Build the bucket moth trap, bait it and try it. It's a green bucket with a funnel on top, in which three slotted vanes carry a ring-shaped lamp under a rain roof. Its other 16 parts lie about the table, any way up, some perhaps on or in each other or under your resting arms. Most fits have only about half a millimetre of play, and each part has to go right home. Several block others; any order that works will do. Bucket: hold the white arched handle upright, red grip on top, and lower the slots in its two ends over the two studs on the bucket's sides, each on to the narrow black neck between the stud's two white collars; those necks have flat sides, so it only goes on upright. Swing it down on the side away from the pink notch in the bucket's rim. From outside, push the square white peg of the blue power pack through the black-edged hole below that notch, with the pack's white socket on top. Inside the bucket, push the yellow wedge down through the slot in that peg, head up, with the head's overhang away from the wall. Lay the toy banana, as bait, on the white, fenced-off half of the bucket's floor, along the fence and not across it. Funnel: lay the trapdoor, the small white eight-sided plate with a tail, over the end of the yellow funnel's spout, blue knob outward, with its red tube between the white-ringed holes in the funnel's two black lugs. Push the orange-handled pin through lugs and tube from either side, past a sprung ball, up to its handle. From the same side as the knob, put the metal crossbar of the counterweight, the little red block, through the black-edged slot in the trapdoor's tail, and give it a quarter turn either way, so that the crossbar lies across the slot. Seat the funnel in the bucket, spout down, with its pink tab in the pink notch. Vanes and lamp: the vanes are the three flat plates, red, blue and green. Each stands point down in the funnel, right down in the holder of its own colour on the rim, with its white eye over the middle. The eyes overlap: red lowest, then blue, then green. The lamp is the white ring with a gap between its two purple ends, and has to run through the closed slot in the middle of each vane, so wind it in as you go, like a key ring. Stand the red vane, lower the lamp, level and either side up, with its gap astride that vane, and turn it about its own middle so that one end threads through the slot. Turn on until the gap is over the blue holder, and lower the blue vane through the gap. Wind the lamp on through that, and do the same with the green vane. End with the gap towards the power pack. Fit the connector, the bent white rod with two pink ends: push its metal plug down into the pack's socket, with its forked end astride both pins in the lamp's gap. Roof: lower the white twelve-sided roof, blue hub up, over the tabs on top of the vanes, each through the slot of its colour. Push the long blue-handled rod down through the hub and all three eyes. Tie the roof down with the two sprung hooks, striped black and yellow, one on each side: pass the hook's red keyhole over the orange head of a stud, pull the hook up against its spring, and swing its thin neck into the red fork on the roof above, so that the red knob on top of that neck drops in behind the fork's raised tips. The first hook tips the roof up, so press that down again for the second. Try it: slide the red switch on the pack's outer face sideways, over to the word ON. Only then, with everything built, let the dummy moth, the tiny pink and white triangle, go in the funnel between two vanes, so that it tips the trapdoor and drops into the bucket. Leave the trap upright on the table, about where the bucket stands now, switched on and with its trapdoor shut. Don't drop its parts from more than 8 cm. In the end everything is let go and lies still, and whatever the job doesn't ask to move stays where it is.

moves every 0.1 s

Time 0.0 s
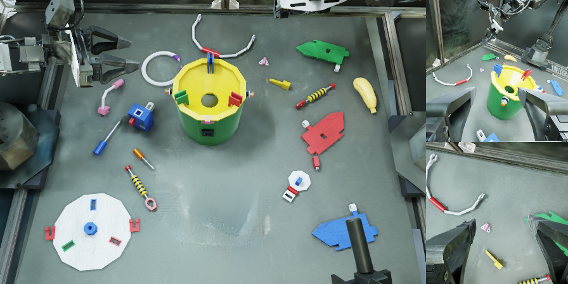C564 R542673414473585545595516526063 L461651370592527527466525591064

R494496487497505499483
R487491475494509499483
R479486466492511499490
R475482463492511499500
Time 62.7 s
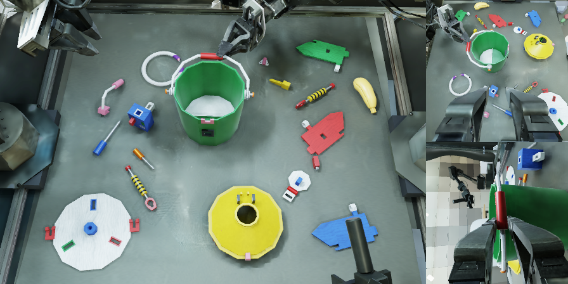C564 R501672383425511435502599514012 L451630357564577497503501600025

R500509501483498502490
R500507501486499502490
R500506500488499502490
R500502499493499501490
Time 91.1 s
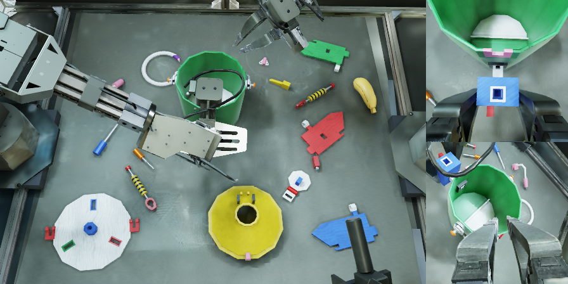C564 R510655377425561475441455568009 L495690342502587549400499505044

R489484523500480508500 L500500497
R490487523502480508500
R491491524502481508500
R491499522501481508500
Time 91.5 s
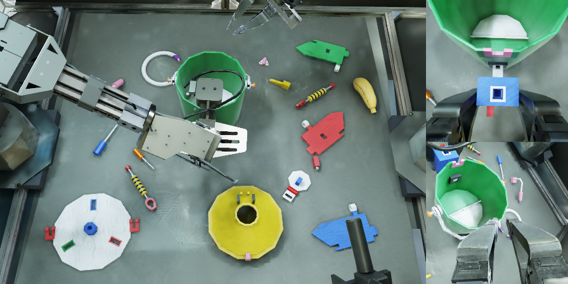C564 R507653385428557459431448550009 L495690342502587550400499505044

R491504522501481508500
R492517519500484507500
R493525517500486507500
R495518510500491505500
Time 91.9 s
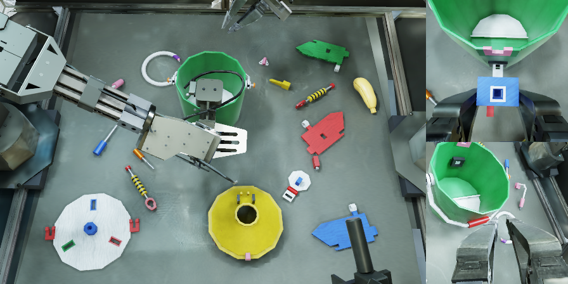C564 R505661391434553447426442534009 L495690342502587550400499505044

R497520507499495504500
R496526505500496504500
R497534505499497503500
R497522503 L501500502
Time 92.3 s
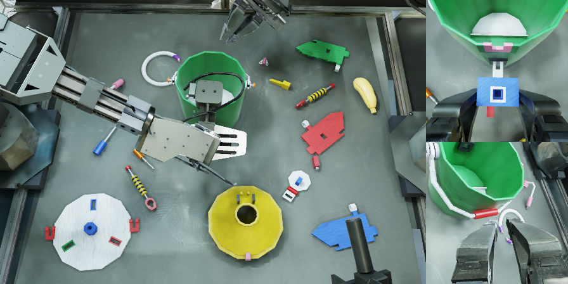C564 R504672393436552444426440530009 L494690341502587549400499506044

R497522502499499502500 L501500504
R497527501499498502500 L500501504
R497534501 L501500504
R497524500 L501500504
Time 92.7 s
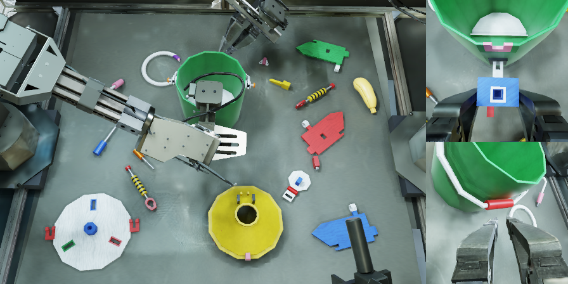C564 R504683394436551442426439528009 L494690340502587549400499506044

R496519498499499501500 L501500504
R495515497 L500501503
R494516496 L500501503
R493511495 L500500503
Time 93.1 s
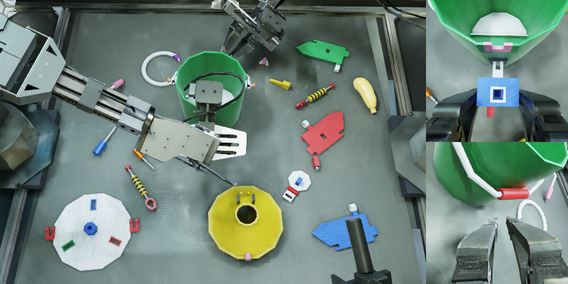C564 R503691394436551442426439528009 L494690340502587549400499506044

R492507492 L501500502
R492504489 L500501502
R492502489 L500500503
R492501489499498502500 L500500502
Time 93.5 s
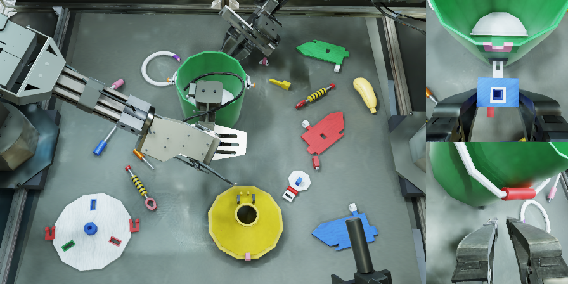C564 R501694393436551443426439527009 L495690340502587549400499506044

R493501489 L500500502
R493500489 L500500503
R494500491 L500500503
R495498492
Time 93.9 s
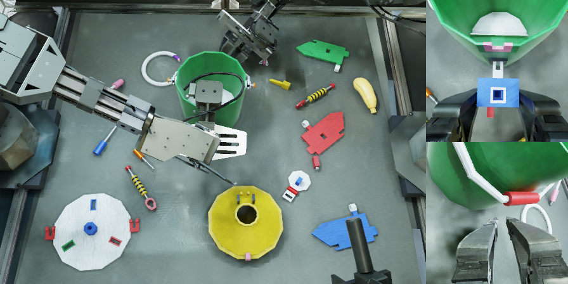C564 R500695391436551442426438527009 L495690341502587549400499505044

R496497493
R498497494
R498496495
R498497495
R499497494
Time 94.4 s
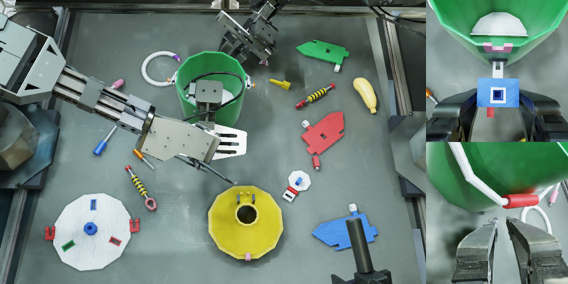C564 R499695390436550442426438527009 L495690341502587549400499505044

R500498497
R500498498
hold
hold
R499498500
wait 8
R500499498
R500499497
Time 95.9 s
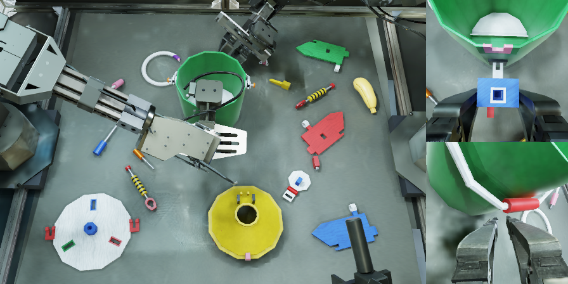C564 R499695389437550441426438527009 L495690341502587549400499505044

R500499494
R499499494
R499498495
R500499495
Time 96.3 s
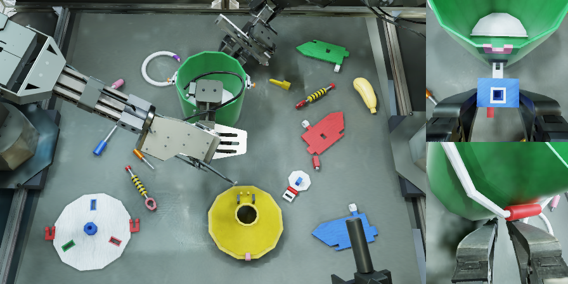C564 R499695387437550441426439528009 L495690341502587549400499505044

R500498496
R500499495
R500499494
R500499494
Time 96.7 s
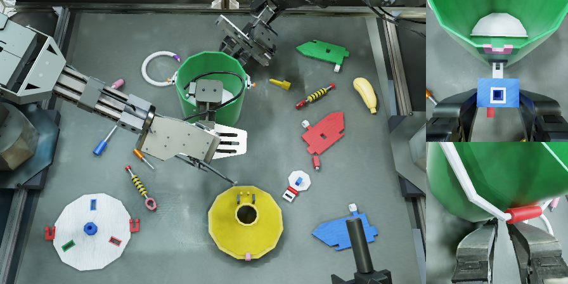C564 R499694387436550441426438528009 L495690341502587549400499505044

R499499492
R499499490
R499499489
R499499487
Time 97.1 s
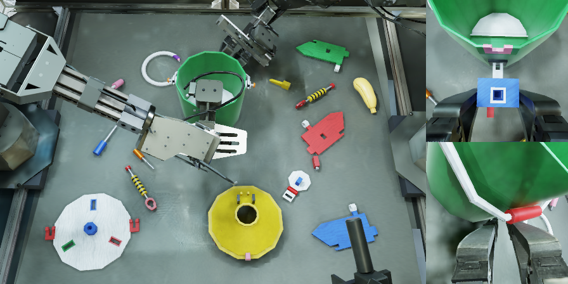C564 R499694387435550443427438529009 L495690341502587549400499505044

R499498487
R498499485
R498498486500497500500
R498499485500497500500
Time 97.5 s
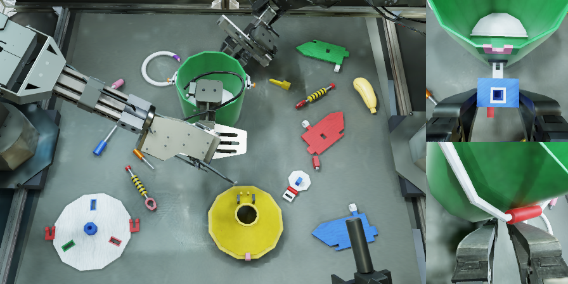C564 R499694387434550444427438530009 L495690341502587549400499505044

R498499486500496500500
R498499485500496500500
R497499485500496500500
R498499485500496500500
R498498486500496500500
R497499486500497500500
R497499486500497500500
R497499486499497500500
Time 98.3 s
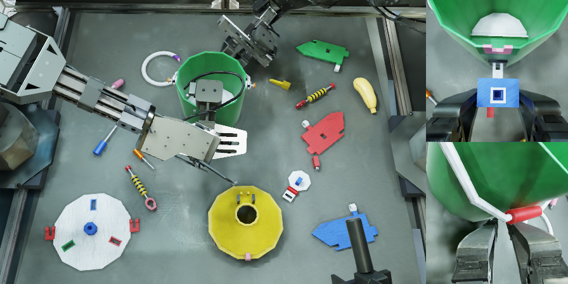C564 R499694387435551444427438529009 L495690341502587549400499505044

R497499487500496500500
R497498486500496501500
R497499487499497500500
R497499486499496500500
R497499488499497501500
R497499487499497501500
R497499487500497500500
R497499487499497500500 L500500501500501499490
R497500488500496500500 L500500501500501498490
R497499487500496500500 L499500502500502498490
R497499488500497500500 L500499502
R497499488500497501500 L500499502
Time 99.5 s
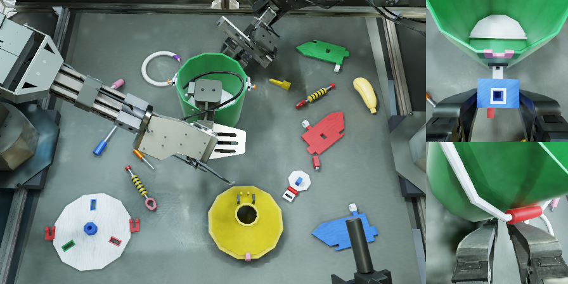C564 R499694386435551443427438529009 L495690341504587549400501507044

R497499491 L500499503
R497500492 L500499504
R497499492 L499499506
R498500492 L499499506
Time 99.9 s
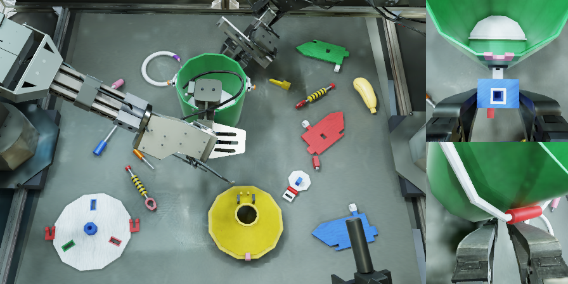C564 R499694386435551443427438529009 L495690342505587549400501507044

R497500492 L499500507
R498499492 L499499507
R497499492 L500500508
R497499492 L500499508
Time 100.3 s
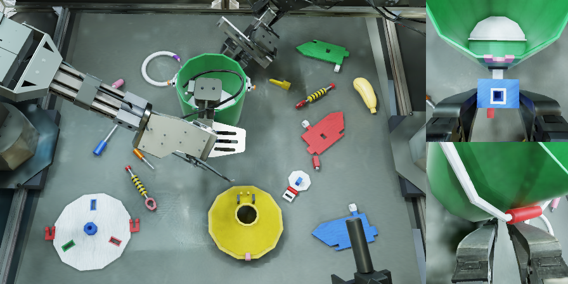C564 R499694386435551443427438529009 L495690342505587549400502507044

R497499492 L499500508
R497499492 L500500507
R497500492 L500499506
R497500492 L499499506
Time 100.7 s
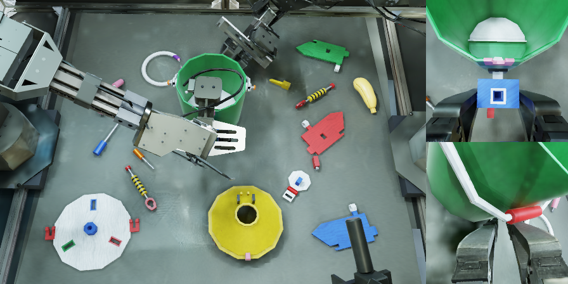C564 R499694386435551443427438529009 L495690343505587549400502507044

R498499492 L499499505
R497499492 L500500504
R497499492 L499499503
R497499492 L499500502
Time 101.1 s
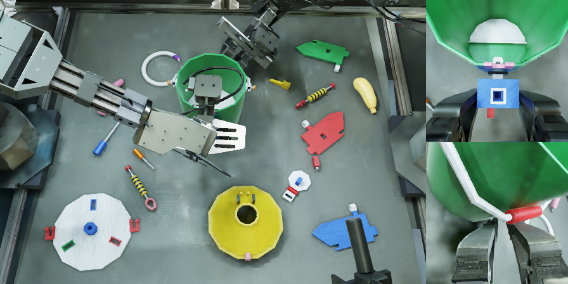C564 R499694386435551443427438529009 L495690344505587549400502507044

R497499493
R498499493
R498500492
R497499493
R497500493
R497499493
R498499494
R498500494
R497499494
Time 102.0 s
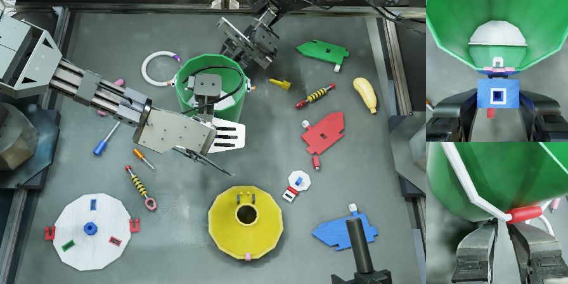C564 R499694385435550443427438528009 L495690344505587549400502507044

R497499494
R498499495
R498499495
R498499496
R498499496
R498499496
R498499496
R499500496
R499500496
R498499496
R499500496
R498499497
R499500496
R499500496
R499500496
R499500496
R498499496
R499500496
R499500497
R498499497
R498499496 L500500501
R498500495
R498499495 L501499501
R498499494 L501500502
R498499494 L501500502
R499500493 L501499502
R499499494 L501499502
R498499495 L501499503
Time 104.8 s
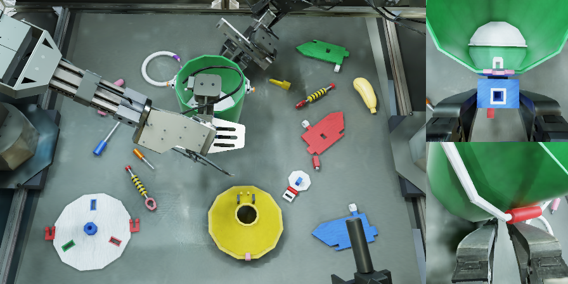C564 R499694384435550443427438528009 L495690344505587549400501507044

R499500495 L501500502
R498499495 L500500502
R498499495 L501500502
R499500494 L500500502
R498500495 L500500502
R498500494 L500500502
R498500494
R498499495
R499500495 L500500503
R498499494 L501499502
R498499494
R499499497
R498499500 L500500500
hold
R499499502 L500499501500499500515
R499500504 L500500501500499500515
R499500506 L500500501500499500513
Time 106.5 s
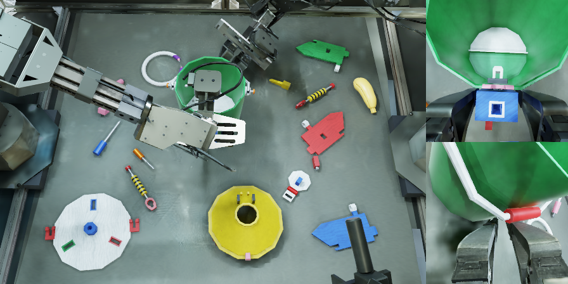C564 R499694383437550441426438526009 L495690347504587549400501505056

R499501511 L500500493
R501503515 L500500488
R501503515 L500500489
R501504516499503499500 L500501491
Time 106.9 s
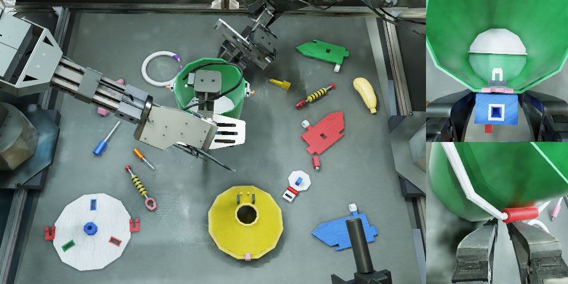C564 R498693383438550440426438525009 L495690346504587549400501506057

R501503517499504499500 L500500495
R502503517500504499500
R502504517500504500500
R502504517500504500500
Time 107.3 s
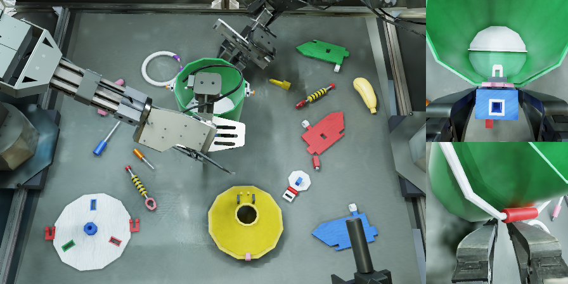C564 R498693383438550439426438525009 L495690345504587549400501507057

R502505516500504499500
R503504515500504499500
R503503515500503500500
R503501514501503500500
